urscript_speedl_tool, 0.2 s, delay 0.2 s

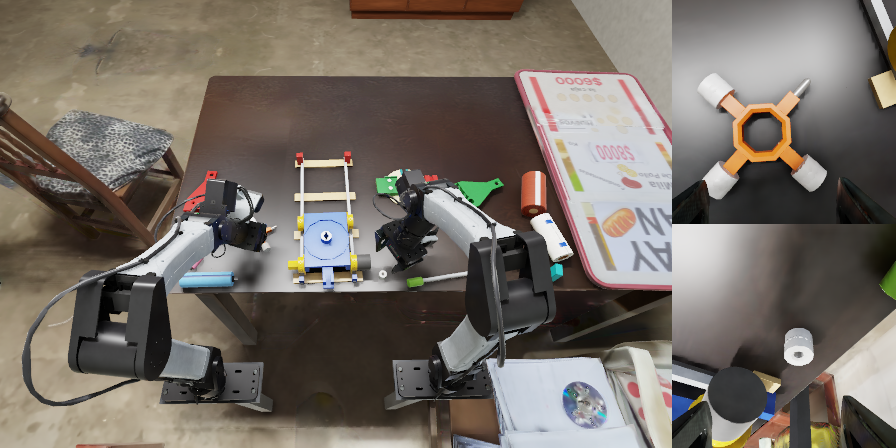R 138 769 362, -29 95 -9, 52 7 -85, 63. L -198 770 428, 18 88 45, 95 -4 -30, 62. Camera 843, 1 86 51, 100 -2 0

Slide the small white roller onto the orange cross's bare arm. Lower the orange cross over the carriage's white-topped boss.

speedl(in_tool([0.002, -0.001, -0.001, -0.01, 0.01, 0.00]), a=5) # right
rq_move(88) # right
speedl(in_tool([0.000, 0.000, 0.000, 0.00, -0.01, -0.01]), a=5) # left
rq_move(93) # left
